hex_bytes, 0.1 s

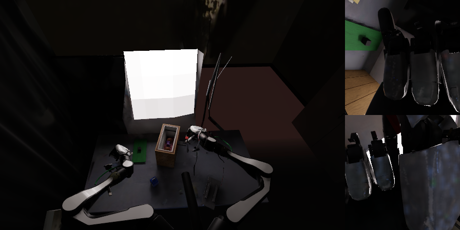R 112 955 634, -70 72 4, -11 -5 -99, 20, tips 18 92 73, 18 47 77, 19 75 9, 38 72 0, 53 70 -9. L -353 965 462, -29 95 -6, -20 0 98, 55, tips 27 -115 71, 28 -34 75, 21 -77 4, 37 -74 -6, 52 -73 -17. Camera 1165, 1 74 67, 100 -1 0

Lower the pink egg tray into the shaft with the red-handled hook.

7F67F97F8800800800FFF8008008008008008008008008008008008008008008008008008008008008005C0800800800800800800800800800800800800800800800
